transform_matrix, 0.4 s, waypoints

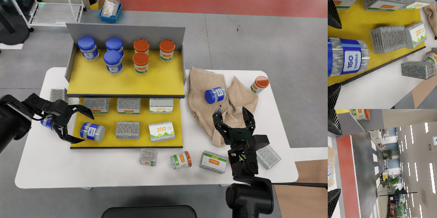R 503 -311 210, 100 0 0, 0 -99 -15, 95. L 442 249 49, -17 -69 -70, -97 26 -2, 95. Camera 149 -2 866, 44 -6 -89, -2 -100 6
right matrix: 0.001 0.004 1.000 0.503 -0.147 -0.989 0.004 -0.311 0.989 -0.147 0.000 0.210; gripper: 0.095
left matrix: -0.198 -0.966 -0.168 0.442 -0.675 0.259 -0.691 0.249 0.711 -0.023 -0.703 0.049; gripper: 0.095

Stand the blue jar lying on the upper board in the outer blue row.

left matrix: -0.198 -0.965 -0.172 0.438 -0.674 0.261 -0.691 0.239 0.712 -0.021 -0.702 0.038
